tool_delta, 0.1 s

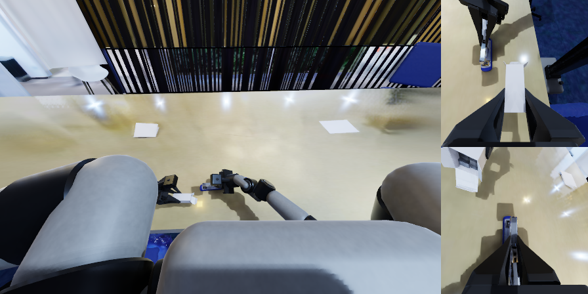R -32 624 360, -77 60 22, -4 -39 92, 10. L -175 587 274, 71 71 -1, -1 0 -100, 31. Base. Camera 672, 0 72 69, 100 0 0

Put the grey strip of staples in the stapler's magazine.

R498504498507499512494 L500500500500500500489 B500500500
